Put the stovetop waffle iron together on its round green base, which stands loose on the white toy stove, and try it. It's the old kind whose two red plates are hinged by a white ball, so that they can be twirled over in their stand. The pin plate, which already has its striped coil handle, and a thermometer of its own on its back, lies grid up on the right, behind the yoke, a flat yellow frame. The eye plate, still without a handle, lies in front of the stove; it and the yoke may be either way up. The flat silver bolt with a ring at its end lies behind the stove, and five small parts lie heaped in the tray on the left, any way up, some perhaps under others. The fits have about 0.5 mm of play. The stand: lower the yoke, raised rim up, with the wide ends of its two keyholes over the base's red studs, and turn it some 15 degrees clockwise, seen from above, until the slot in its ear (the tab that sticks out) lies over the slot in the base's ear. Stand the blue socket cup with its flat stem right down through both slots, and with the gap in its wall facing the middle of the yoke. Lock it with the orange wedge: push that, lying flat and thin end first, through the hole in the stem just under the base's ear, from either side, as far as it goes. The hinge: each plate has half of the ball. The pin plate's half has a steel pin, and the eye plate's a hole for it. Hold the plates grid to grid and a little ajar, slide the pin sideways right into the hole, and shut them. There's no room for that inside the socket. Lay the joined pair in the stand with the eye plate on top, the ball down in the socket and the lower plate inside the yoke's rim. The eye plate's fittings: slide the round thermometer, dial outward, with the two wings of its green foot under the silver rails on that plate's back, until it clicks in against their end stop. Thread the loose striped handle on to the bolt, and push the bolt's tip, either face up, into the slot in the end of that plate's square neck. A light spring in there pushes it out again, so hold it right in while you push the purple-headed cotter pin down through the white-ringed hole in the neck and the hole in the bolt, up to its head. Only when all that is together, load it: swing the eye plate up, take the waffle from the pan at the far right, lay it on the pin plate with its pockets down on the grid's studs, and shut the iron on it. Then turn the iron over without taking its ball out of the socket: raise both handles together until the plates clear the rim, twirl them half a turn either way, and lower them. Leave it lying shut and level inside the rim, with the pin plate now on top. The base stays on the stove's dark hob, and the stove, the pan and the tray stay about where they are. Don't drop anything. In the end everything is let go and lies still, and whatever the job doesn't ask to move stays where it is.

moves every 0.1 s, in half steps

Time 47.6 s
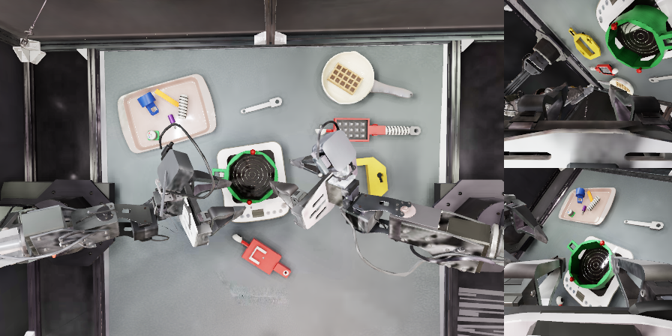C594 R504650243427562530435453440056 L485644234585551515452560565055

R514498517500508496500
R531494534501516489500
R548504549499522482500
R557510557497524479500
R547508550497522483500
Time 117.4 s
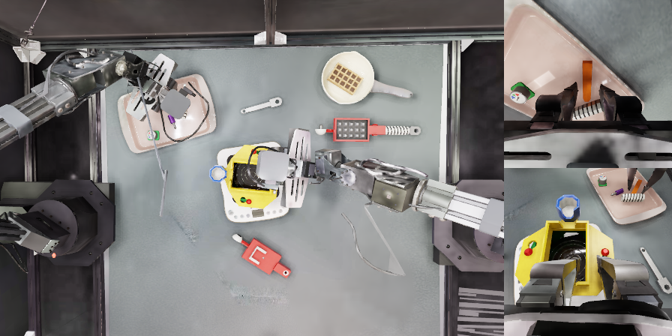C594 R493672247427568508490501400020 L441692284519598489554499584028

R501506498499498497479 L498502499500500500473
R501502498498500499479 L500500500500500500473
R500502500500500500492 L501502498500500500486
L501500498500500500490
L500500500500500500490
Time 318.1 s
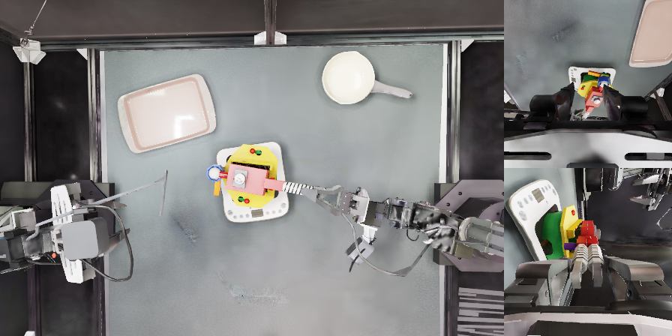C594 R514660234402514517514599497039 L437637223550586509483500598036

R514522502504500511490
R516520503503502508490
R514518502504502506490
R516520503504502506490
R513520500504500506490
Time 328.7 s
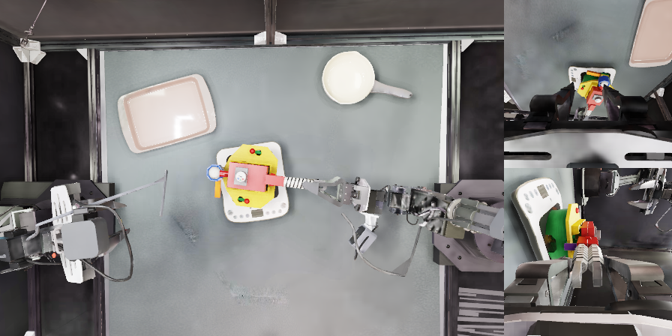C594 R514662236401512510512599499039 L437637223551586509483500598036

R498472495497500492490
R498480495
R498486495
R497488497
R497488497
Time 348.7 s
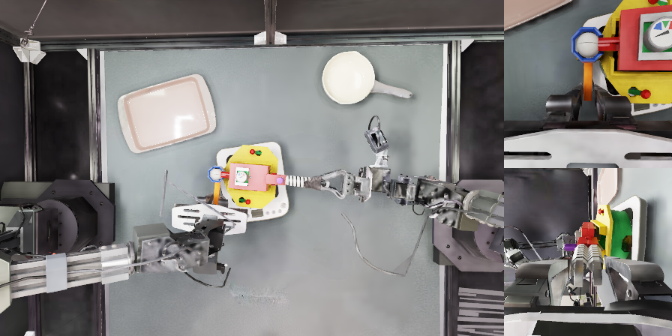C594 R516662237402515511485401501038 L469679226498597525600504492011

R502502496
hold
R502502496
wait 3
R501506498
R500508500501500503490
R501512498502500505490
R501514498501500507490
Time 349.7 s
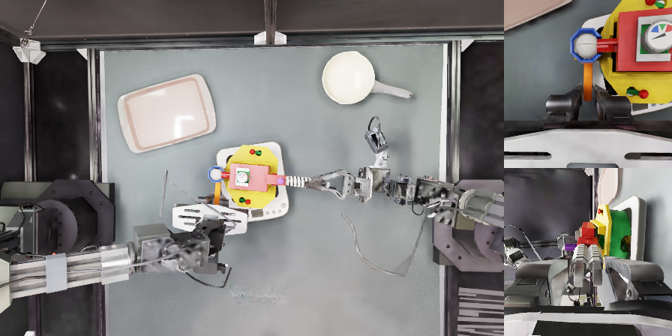C594 R516663237401513511487401500038 L470678226498597525600504492011

R501514498501500507490
R501514498501500507490
R501514498
R501514498500500504490
R501514498501500507490
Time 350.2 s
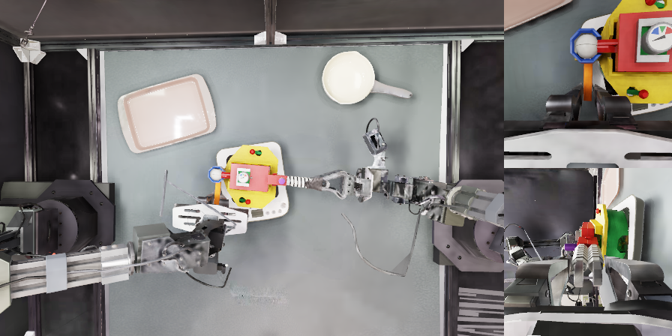C594 R516666237401508511492400499038 L470678226498597525600504492011

R501516498501500507490
R500516500501500507490
R498516499499500506490
R498516499500498504490
R498516499502500505490
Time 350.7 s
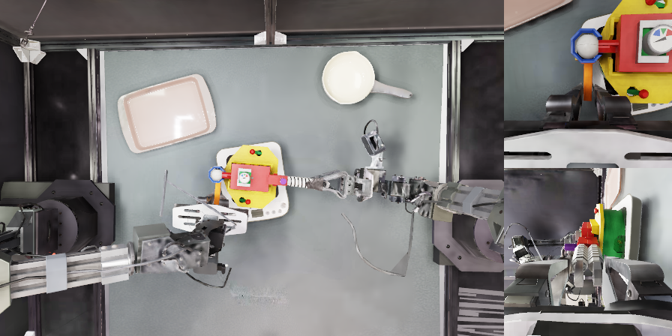C594 R516668236401502511497400499039 L469678226498597525600504492011

R498512499
R499508502
R500506500
R500506500
R497504501
R500506500
R499504502
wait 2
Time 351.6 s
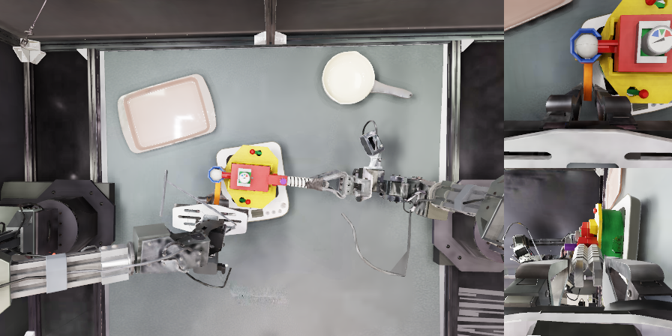C594 R516669236401501511499400498039 L469678226498597525600504492011

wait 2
R500502500500498500517
R501500498500500500517
R501498498500500500514
R500494500
R500494500
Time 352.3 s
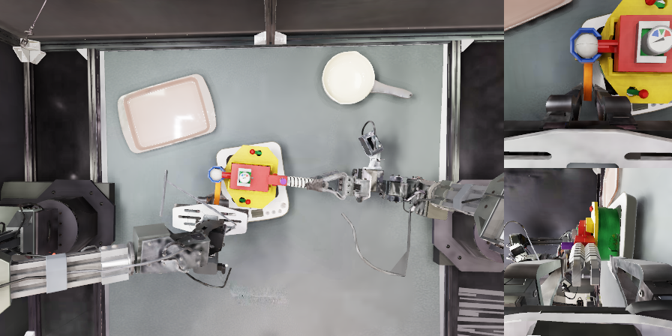C594 R516671236401503510497400499053 L470678226498597525600504492011

R500492500
R527492499499500497500
R551492495500500496500
R573494499500502487500
R583494501498502479500
R579484497503504475491
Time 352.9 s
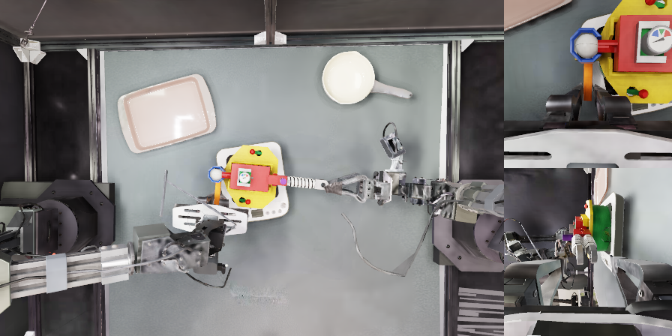C594 R528670235401513510487401499052 L470678226498597525600504492011

R570472492509506476491
R545482508512512470486
R524498529511518466490
R508506545505522460488
R495504555501524461492
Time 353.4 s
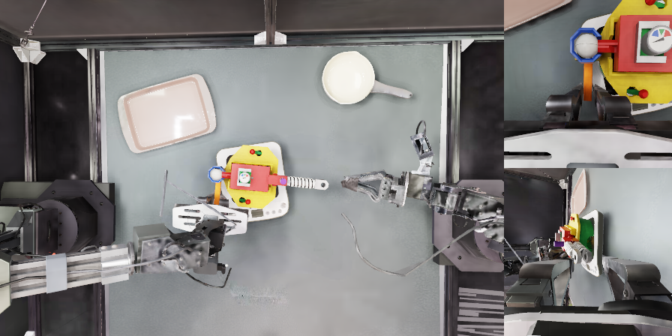C594 R536669239410537522461408493033 L470678226498597525600504492011

R484492559494526464490
R476484557489528466493
R469474547482526467491
R463464538477524469493
R458456525472520470491
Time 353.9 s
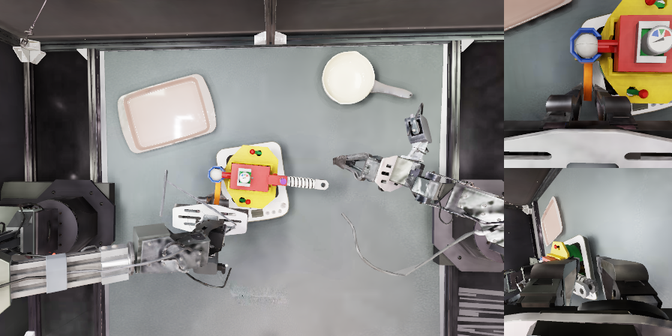C594 R532666249429563531437423512018 L470678226498597525600504492011

R454452514471518471494
R445448499469512472492
R441448490467510471494
R434448481464506472494
R429450476464504472500
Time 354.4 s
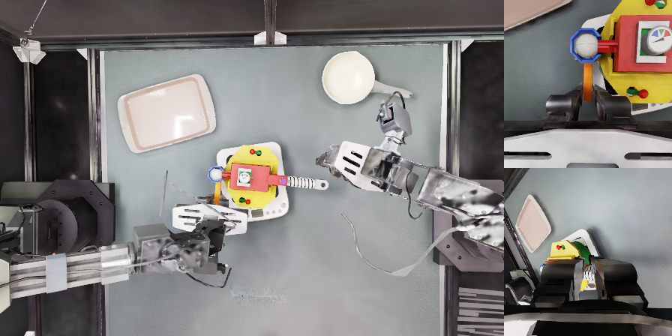C594 R522657247450584518423446534005 L470678226498597525600504492011

R425456472464500472494
R421460470466498473500
R441470479476498485500
R438478482478496485500
R426484484475494482500
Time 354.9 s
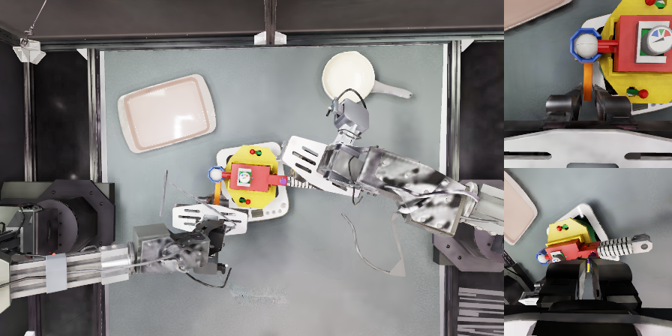C594 R509653242467594497414471541000 L470678226498597525600504492011

R437486484478494485500
R434500485480494486500
R428512489480494486500
R436512490484494488500
R459526492489498495500
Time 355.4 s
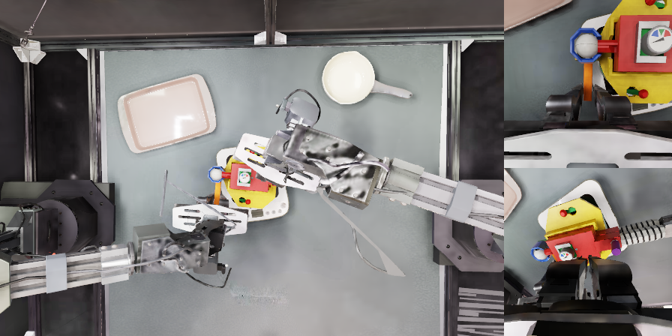C594 R497658239480596481409489539000 L470678226498597525600504492011

R477536498
R486524502
R491520500
R496520500
R499520502503500499500
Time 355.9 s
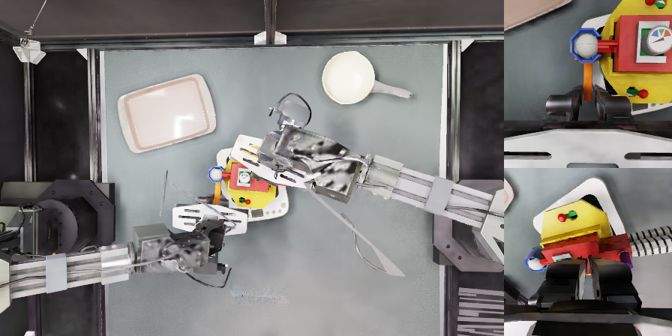C594 R495666239480596480409489539000 L470678226498597525600504492011

R504516506
R509514509504500495500
R513520510505500494500
R511518510505500494500
R516524514504500491500
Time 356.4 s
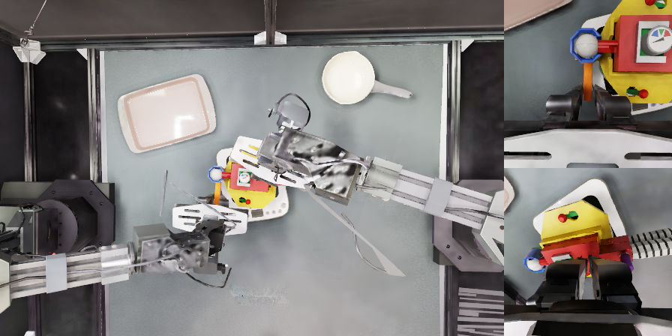C594 R495666239480596482408488537000 L470678226498597525600504492011

R519528516505500489500
R521530516505500489500
R523530517505500489500
R528536522504502486500
R529538522505502485500
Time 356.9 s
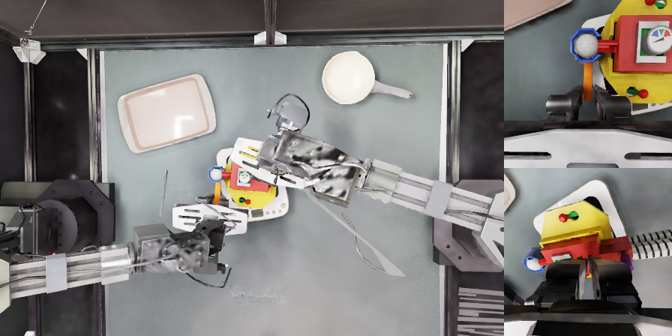C594 R495666239480597483408487536000 L470678226498597525600504492011

R529538522505502485500
R529538522504502486500
R528538522502502486500
R527538523502504486500
R528538522502504486500
R528538522502504486500
R528538522502504486500
R529538522502504486500
R529538522502504486500 L499500506
R528536522502502486500 L501498512
R528536522502504486500 L502498514
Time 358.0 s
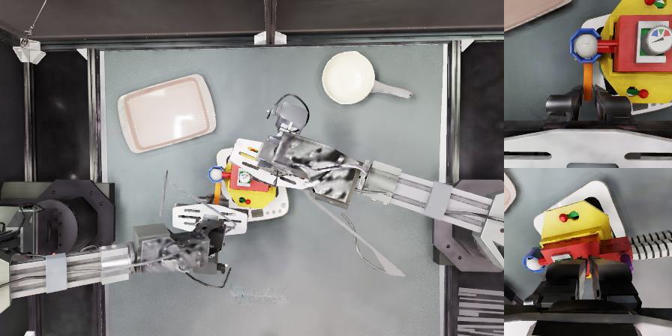C594 R495666239481597484407487535000 L469678227498597525600504491011

R528538522502504486500 L502500519
R528536522502504486500 L504498520
R528538522502504486500 L503500521
R528538522502504486500 L503500521
R528538522502504486500 L503500521
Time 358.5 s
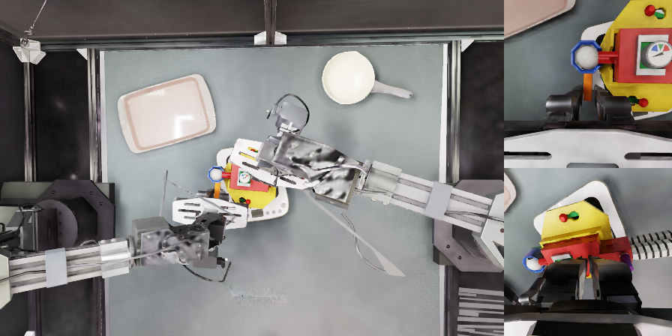C594 R495666239481597484407487535000 L470678230498597525600504491011

R528538522502504486500 L504500520
R528538522502504486500 L505500522
R528538522502504486500 L505500522
R528538522502504486500 L505500522
R528538522502504486500 L504500524
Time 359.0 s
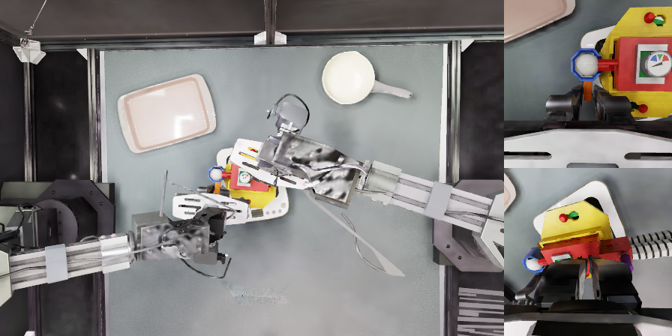C594 R495666239481597484407487535000 L470678231498597525599504491011

R528538520502502486500 L504500524
R528538522502504486500 L504500524
R528538522502504486500 L500500500500500500490
R528538522502504486500 L500500500
R528538522502504486500
R528536522501504487500
R528536522501504487500 L499500502500500500514
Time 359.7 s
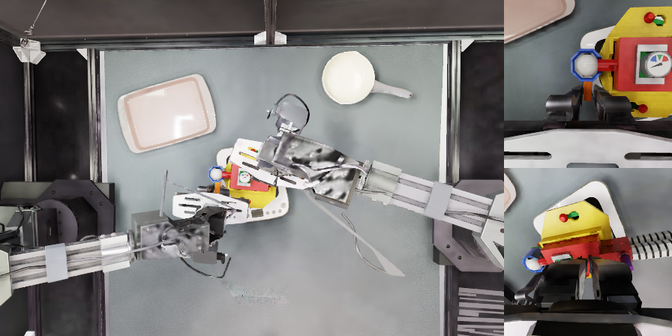C594 R495666239481597484407487535000 L470678232498597524599504490012

R528536522501504487500 L501500503500500500507
R528538522502504486500
R528536522502504486500
R528538522501504487500 L502502486500500496500
R528538522501504487500 L501504470500500491500
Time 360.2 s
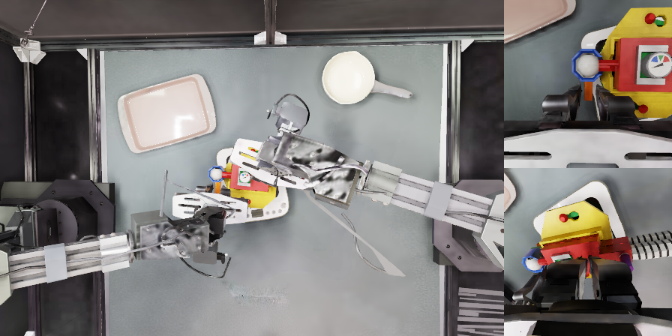C594 R495666239481597484407487535000 L470678231499597524600503491017

R528540522502504486500 L499510460499500493500
R528536522502504486500 L497512454
R528536520501504487500 L491510472499502502483
R528538522501504487500 L488508488501500503483
R526538521502504486500 L489508495501500503494
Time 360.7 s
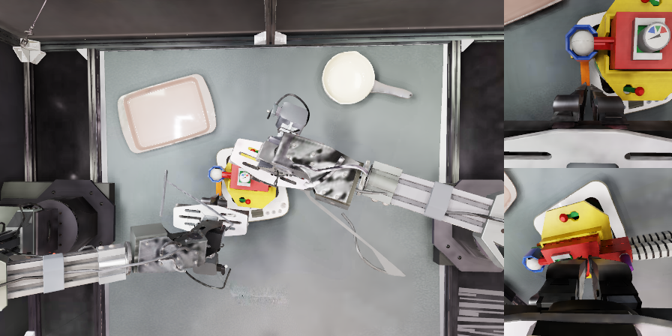C594 R495666239481597485407487535000 L471679226503597524600499490000

R528538520502504486500 L491506496
R528538522502504486500 L491506496
R528538522502504486500 L489506495
R528538522502504486500 L493504497
R527536519501504487500 L495502496
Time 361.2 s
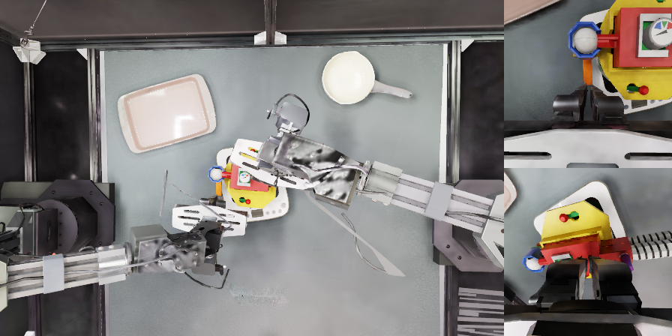C594 R495666239481597485407487535000 L470680225502597525599500490000

R528538522502504486500
R528538522500504485500
R528538522502504486500 L500500504
R528538522502504486500 L500500509
R528538522502504486500 L500500513
R528536522500504487500 L500500515
R528536522500504485500 L500496529502498501500
R528538522500504485500 L501496540506498501500
R528536522501504487500 L501492545509500500500
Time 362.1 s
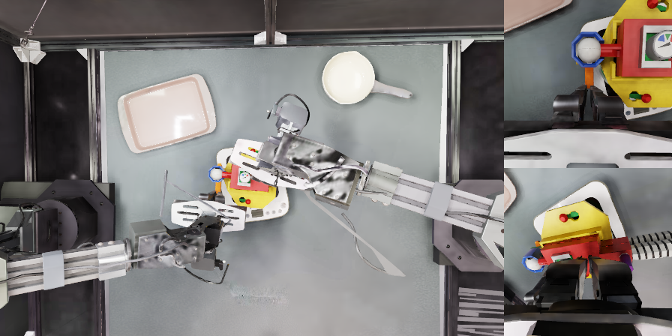C594 R495666239481597485407487535000 L469680228502597526600501490000

R528538522502504486500 L503492546509500500500
R528540522500504485500 L503490554510498498500
R528540520500504487500 L502488563512498499500
R525538518500504487500 L503486561512498499500
R526538516500504487500 L501488555510498498500
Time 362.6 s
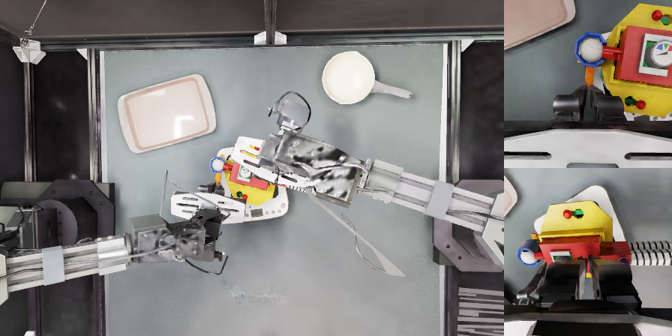C594 R496666240481597485407487535000 L469679234501595531599502489000

R525538514500502487500 L499492546507496499500
R523536513500502487500 L496496542504494500500
R521538512500502487500 L496498533
R522538510500502487500 L496502529
R522538510500502487500 L499496530
